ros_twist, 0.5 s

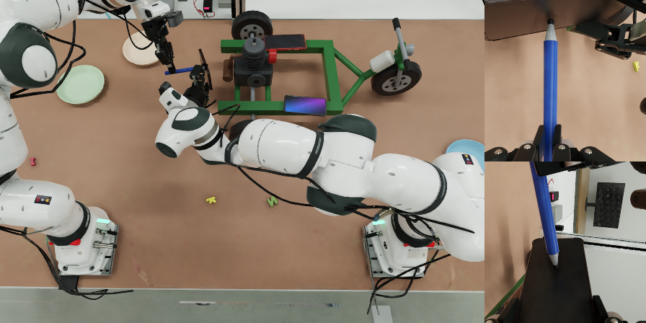R 495 118 214, 94 -24 -22, 24 5 97, 76. L 535 249 190, -52 -26 -81, -84 3 53, 12. Camera -171 -11 1026, 38 0 -92, 1 -100 0

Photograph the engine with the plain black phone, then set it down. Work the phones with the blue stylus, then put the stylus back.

right_twist: {linear: {x: -0.167, y: -0.149, z: 0.114}, angular: {x: 0.25, y: 0.99, z: 0.07}}
right_gripper: {position: 0.060}
left_twist: {linear: {x: -0.007, y: 0.047, z: 0.005}, angular: {x: -0.01, y: 0.02, z: -0.01}}
left_gripper: {position: 0.000}
